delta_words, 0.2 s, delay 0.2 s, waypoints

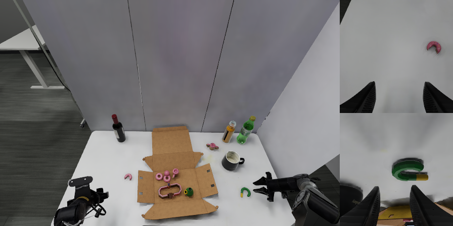R 465 887 331, -56 80 21, -34 0 -94, 31. L -314 732 248, -12 81 57, 98 0 21, 52. Camera 945, 1 71 71, 100 -1 0

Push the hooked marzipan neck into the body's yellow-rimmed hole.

R left 16 down 16 away 3 tipaway 0 close 1 L left 1 up 4 away 2 tipaway 0 close 1
